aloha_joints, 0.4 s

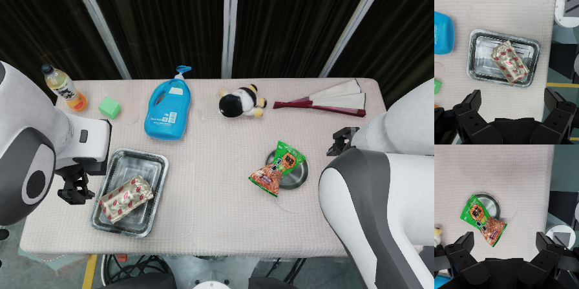R joints 0 -40 -1 -154 0 116 42, 339 -252 297, 3 2 -100, -100 -5 -3, 85. L joints 1 -40 -1 -155 0 114 41, 325 254 282, -3 2 -100, -100 -7 3, 85. Camera 181 -10 849, 36 1 -93, 4 -100 1
[0.014, -0.694, -0.015, -2.711, 0.007, 1.990, 0.716, 1.00, 0.002, -0.699, -0.021, -2.692, 0.005, 2.019, 0.726, 1.00]

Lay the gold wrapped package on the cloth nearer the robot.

[0.118, -0.442, -0.213, -2.740, 0.126, 2.122, 0.320, 1.00, 0.113, -0.573, -0.111, -2.789, 0.014, 2.297, 0.413, 1.00]
